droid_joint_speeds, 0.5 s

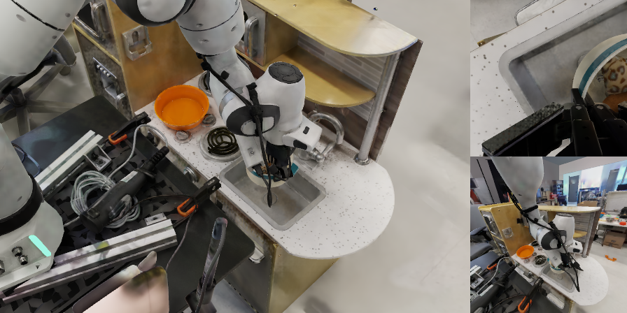R joints -5 53 -5 -113 13 166 0, 556 -114 158, 1 0 -100, 39 92 0, 4. Camera 7 -624 1136, 40 49 -77, 78 -63 0

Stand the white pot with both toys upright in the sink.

[-0.04, 0.39, 0.04, 0.30, 0.02, 0.10, -0.02, 1.00]
